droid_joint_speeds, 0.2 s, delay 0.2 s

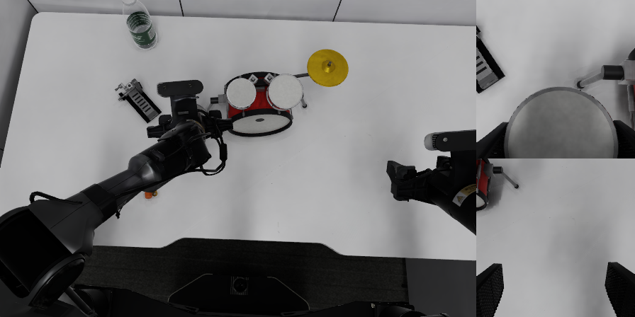R joints 10 60 -55 0 55 0, 268 -265 274, 57 11 -82, 16 -99 -2, 76. L joints -40 104 -67 40 42 -75, 382 132 117, 51 11 -85, 18 -98 -2, 71. Camera 100 16 864, 27 2 -96, 6 -100 0

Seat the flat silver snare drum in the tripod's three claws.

[0.00, 0.00, 0.00, 0.00, 0.00, 0.00, 0.24, 0.05, 0.05, -0.11, -0.21, 0.05, 0.22, 0.69]
